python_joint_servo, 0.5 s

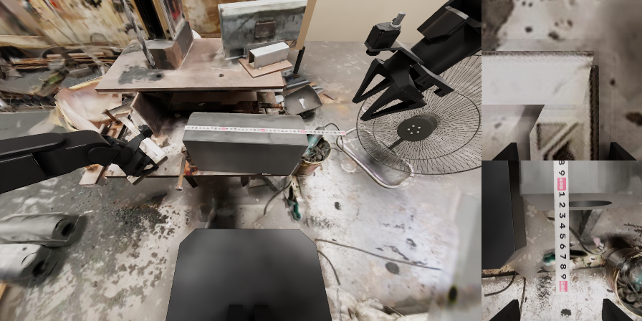R joints -101 62 100 -107 -94 42 67, 470 -221 253, 2 35 -94, 100 -5 0, 49. L joints 55 -72 -89 105 69 -2 -42, 470 335 18, 26 -22 -94, -64 -77 0, 53. Torso joints 200. Base. Camera 221 23 466, 50 1 -86, 1 -100 -1
right.servo_j([-1.756, 1.081, 1.737, -1.870, -1.633, 0.736, 1.177])
right.gripper.move(0.049)
left.servo_j([0.963, -1.256, -1.555, 1.826, 1.205, -0.032, -0.730])
left.gripper.move(0.053)
torso.move(0.200)
base.move(0.000, 0.000, 0.000)

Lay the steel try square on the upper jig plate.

right.gripper.move(0.050)
left.servo_j([0.963, -1.256, -1.556, 1.825, 1.205, -0.024, -0.730])
left.gripper.move(0.000)
